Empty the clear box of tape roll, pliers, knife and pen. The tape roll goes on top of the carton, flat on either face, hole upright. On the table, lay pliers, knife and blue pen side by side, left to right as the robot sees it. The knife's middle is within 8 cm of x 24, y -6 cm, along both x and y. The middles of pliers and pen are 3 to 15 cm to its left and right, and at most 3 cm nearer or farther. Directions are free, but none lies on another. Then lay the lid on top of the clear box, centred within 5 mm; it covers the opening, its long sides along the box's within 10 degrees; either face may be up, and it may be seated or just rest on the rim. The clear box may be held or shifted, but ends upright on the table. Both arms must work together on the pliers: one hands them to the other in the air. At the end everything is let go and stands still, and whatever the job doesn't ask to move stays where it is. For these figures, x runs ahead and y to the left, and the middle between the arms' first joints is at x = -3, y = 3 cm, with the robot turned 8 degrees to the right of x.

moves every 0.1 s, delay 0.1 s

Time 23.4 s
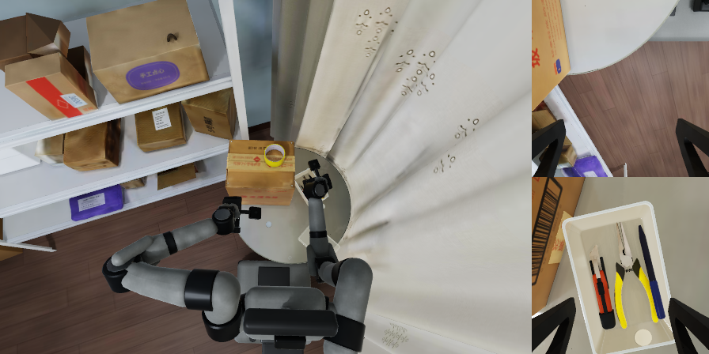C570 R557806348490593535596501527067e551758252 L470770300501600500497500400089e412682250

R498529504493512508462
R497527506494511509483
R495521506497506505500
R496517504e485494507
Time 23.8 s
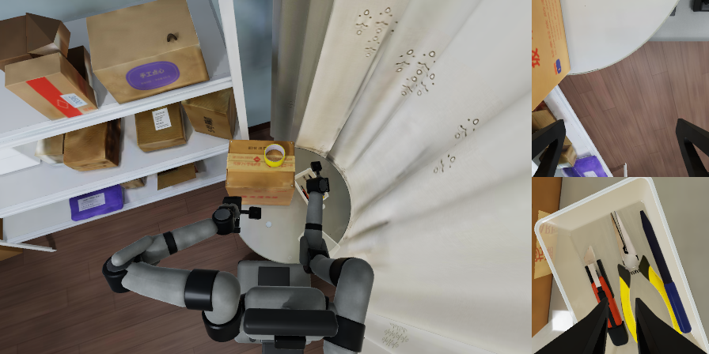C570 R557817348485595529599512511021e544754258 L470770300501600500497500400089e412682250

R497516502e489497503
R500518499
R501516499
R502512499
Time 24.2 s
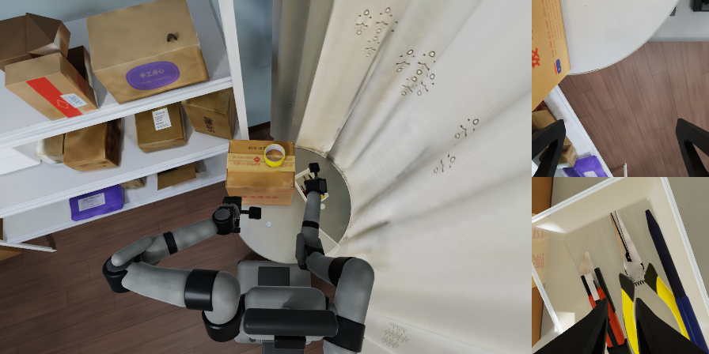C570 R555824349484595528598513511021e540752260 L470770300501600500497500400089e412682250

R500504502
R501500502
R502500501
R502501501
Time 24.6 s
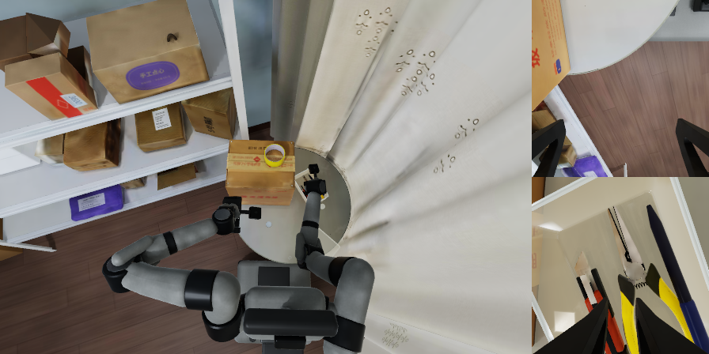C570 R555826349484595528598513511021e540752260 L470770300501600500497500400089e412682250

R502501500
R502500500
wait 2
R503504500501501500500
R505507501
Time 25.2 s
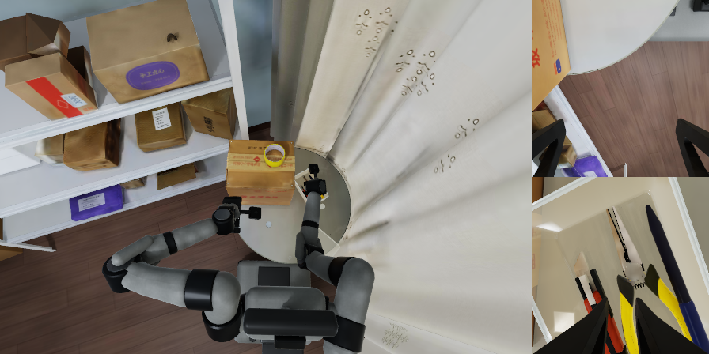C570 R555826349484594529599513511021e540752261 L470770300501600500497500400089e412682250

R503509500
R499511499
R498508501
R499506502
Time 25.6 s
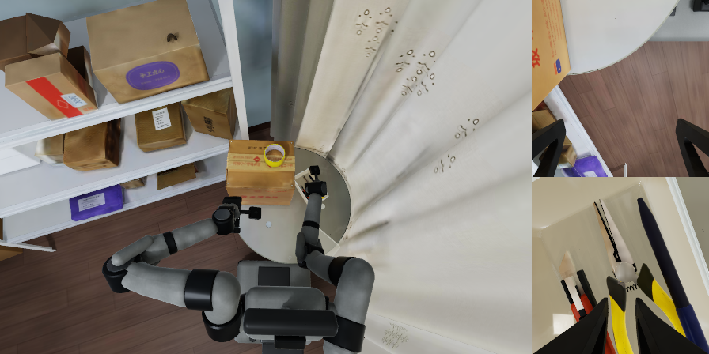C570 R557830349485594529599513510021e540751261 L470770300501600500497500400089e412682250

R499504501
R499502501
R498501501500501500478
R497501500500501500478
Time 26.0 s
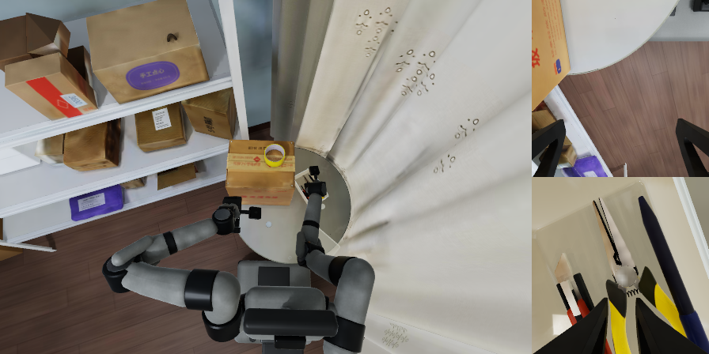C570 R556831349485594530599513510018e540751262 L470770300501600500497500400089e412682250

R498501500500500500487
R499501500500500501487
R499500500500500500487
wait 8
R500494500
R500488500
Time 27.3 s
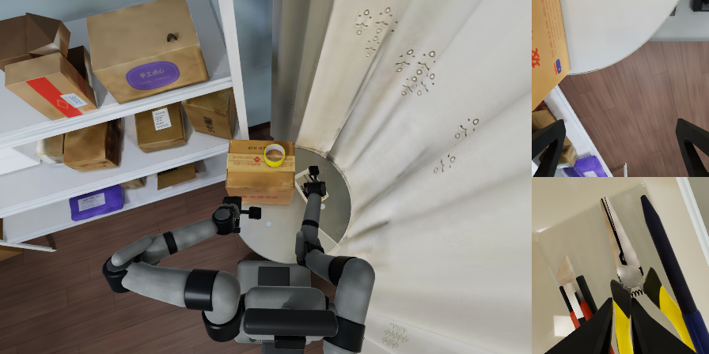C570 R556831349485594530599513509014e539751262 L470770300501600500497500400089e412682249

R499474501 L503506496499497490500
R500463502 L505512493497495480500
R501458503 L500517488496493476500e494487477
R503461500 L499519486495493476500e497487481
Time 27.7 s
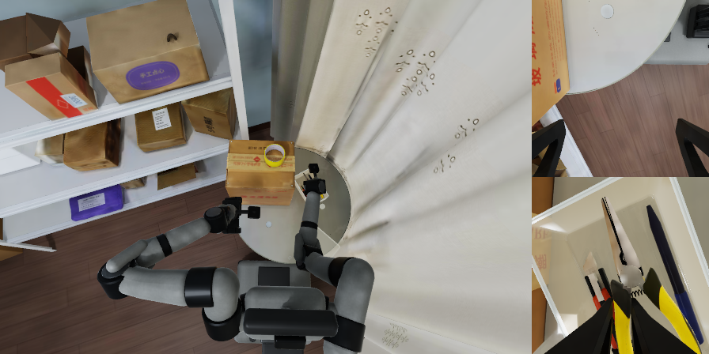C570 R554821349484594530599514509014e540753259 L474772299520598498499498400089e410682246

R504466485501492501490 L497515492496492478500
R505470471501484502490 L499512496498492478500
R512489453501478502490 L501516491497492476500
R517505443500475501490e554519445 L499518489495492476500
